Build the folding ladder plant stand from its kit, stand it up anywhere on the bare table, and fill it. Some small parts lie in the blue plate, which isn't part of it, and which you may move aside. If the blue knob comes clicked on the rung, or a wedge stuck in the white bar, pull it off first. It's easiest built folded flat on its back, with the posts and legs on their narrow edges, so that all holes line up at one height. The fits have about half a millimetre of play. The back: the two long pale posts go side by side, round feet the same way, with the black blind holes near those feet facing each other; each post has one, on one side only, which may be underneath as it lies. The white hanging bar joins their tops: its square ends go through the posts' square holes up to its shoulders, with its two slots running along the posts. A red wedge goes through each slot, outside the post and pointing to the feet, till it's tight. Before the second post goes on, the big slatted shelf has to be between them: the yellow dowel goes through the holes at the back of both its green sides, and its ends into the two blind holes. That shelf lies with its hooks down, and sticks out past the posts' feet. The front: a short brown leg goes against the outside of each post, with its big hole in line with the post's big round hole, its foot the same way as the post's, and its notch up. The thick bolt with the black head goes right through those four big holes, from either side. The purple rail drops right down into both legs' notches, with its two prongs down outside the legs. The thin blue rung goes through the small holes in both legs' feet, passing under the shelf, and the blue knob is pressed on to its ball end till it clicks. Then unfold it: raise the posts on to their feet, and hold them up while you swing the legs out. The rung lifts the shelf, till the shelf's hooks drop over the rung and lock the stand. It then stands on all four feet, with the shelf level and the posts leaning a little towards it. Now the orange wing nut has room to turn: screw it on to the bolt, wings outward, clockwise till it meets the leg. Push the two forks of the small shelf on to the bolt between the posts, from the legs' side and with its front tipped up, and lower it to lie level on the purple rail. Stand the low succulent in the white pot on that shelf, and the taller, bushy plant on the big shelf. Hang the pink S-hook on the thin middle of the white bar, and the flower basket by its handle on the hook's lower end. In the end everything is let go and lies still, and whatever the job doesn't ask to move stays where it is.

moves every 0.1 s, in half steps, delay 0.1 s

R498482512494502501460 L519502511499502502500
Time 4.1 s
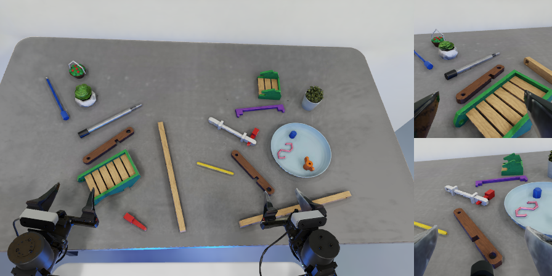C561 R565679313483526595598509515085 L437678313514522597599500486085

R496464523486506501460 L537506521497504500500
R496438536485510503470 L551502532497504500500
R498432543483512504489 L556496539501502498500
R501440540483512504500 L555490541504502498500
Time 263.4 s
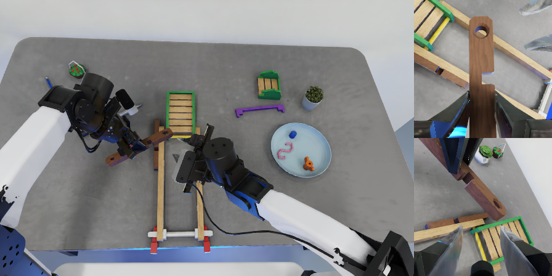C561 R496663334438547563529439574036 L476665335555583506550473417024

R490492502538482482500
R489492501538482482500
R489496501538482482500
R489500501538482482500
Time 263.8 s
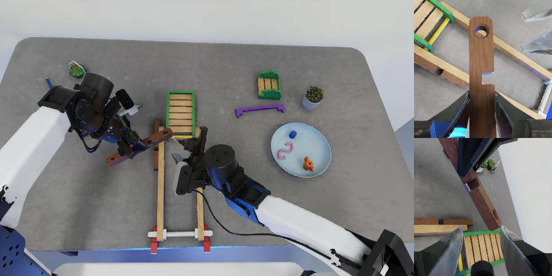C561 R495662335435538566513421559036 L476665335555583506549473417024

R489500501537484481500
R487498500537484481500
R487498500537482481500
R490500499535482483500
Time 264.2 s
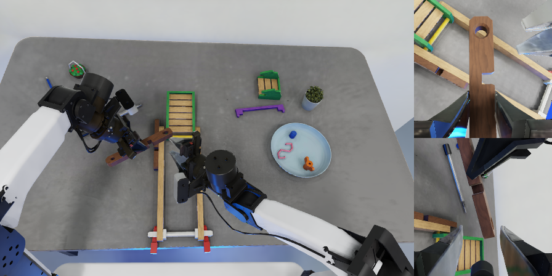C561 R494662335433531567498408540036 L476665335555583506549473417024

R488500498533482483500
R491500498526486488500
R493500499519490490500
R496502499509494495500
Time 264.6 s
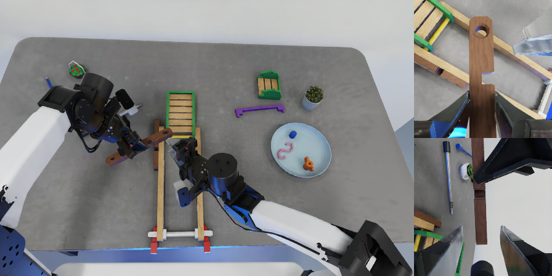C561 R493662335429525566486403522036 L476665335555583506549473417024

R497504500
R498506499
R498506499
R498506499
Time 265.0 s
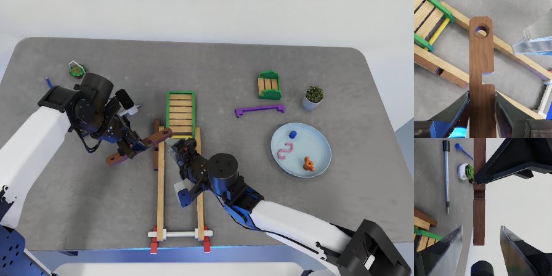C561 R492662335429524566484403518036 L476665335555583506549473417024

R498504499
R498504499
R498504499
R498504499
R498504499
R498504499
R497504500
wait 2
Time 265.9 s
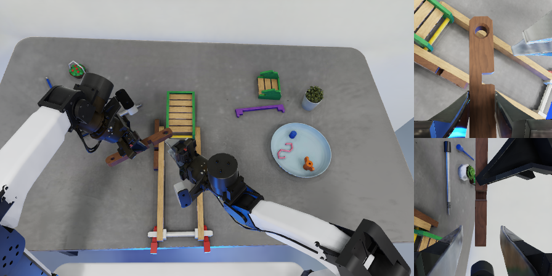C561 R492663335428525565484403518036 L476665335555583506549473417024

hold
hold
R487504513
R476506522
R478506520
